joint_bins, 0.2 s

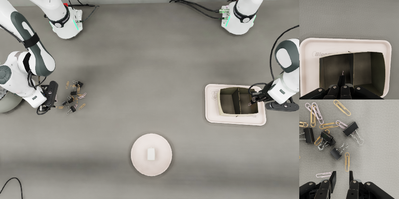R joints 2 18 -3 -137 6 154 -91, 500 -522 51, -1 3 -100, 100 -6 -1, 28. L joints -11 11 12 -132 -24 141 19, 528 489 133, 3 -22 -98, -2 -98 22, 2. Camera 835 42 1035, -34 -4 -94, -1 100 -4

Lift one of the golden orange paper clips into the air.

129 128 128 128 128 128 129 80 128 128 128 128 127 128 128 0
